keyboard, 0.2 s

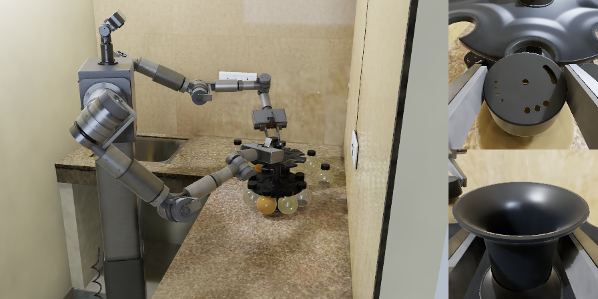R 221 683 1873, 64 16 76, 77 0 -64, 38. L 218 686 2031, 10 50 -86, -99 2 -10, 41. Camera 933, 0 34 94, 100 0 0

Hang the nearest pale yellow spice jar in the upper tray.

R> x4 L> d1 r2 s1 x4
